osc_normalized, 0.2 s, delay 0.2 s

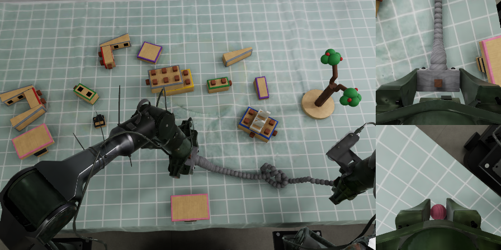R 146 -394 78, -1 0 -100, -62 79 0, 24. L 233 -26 64, -9 -34 -93, -97 24 1, 63. Camera 3 -12 856, 38 -1 -93, -3 -100 0

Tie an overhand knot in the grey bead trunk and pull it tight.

[-0.030, -0.139, -0.015, 0.000, 0.000, 0.000, 1.00, -0.010, -0.090, 0.000, 0.000, 0.000, 0.005, 0.56]
